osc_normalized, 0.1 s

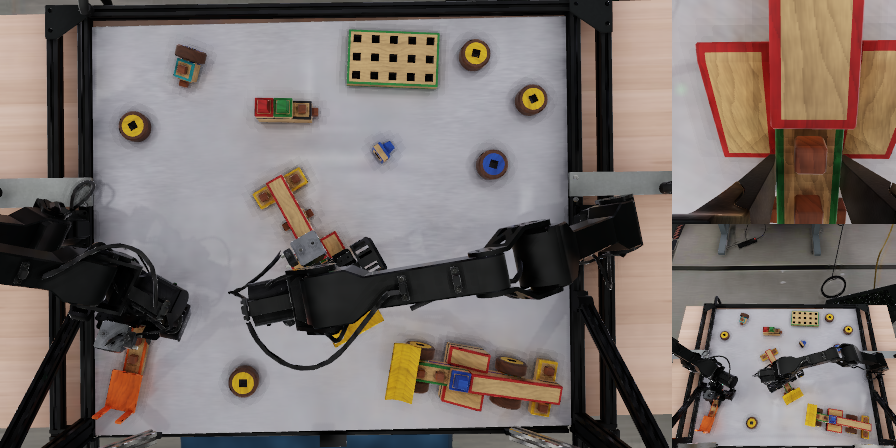R -86 3 48, 0 1 -100, 48 -88 -1, 31. L -190 337 13, -69 15 -71, -21 -98 0, 31. Camera 0 -11 858, 0 0 -100, -1 -100 0

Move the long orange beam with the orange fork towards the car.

[0.000, 0.001, -0.004, 0.000, 0.000, 0.000, 1.00, 0.000, 0.000, 0.000, 0.000, 0.000, 0.000, 1.00]
